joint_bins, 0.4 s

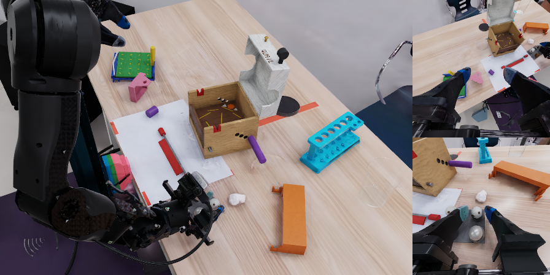R joints -19 28 -25 61 29 2 34, 218 -191 30, 90 19 -40, 17 -98 -8, 33. L joints 38 -110 51 128 -76 23 -51, 172 211 219, 74 -37 -57, -44 -90 0, 66. Camera -18 -644 771, 29 62 -73, 91 -43 0

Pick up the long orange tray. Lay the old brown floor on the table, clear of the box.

100 146 134 162 131 120 121 97 144 150 94 124 164 137 182 160
